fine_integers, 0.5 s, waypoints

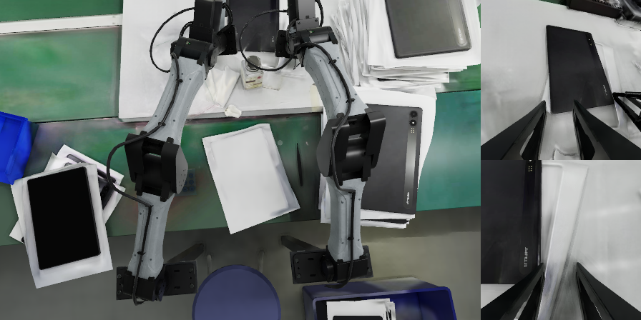R 622 -184 46, 55 -3 -84, -13 -99 -5, 45. L 637 -4 84, 64 -32 -70, -20 -95 25, 40. Camera 145 1 766, 20 -2 -98, -8 -100 0
62178,-18450,4634,-29883,2235,-8954,4540,63741,-376,8430,26392,-1384,10238,4004

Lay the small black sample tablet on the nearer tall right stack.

61710,-17504,4544,-29705,2270,-8556,4585,63945,-709,6192,26345,-1400,10267,3910
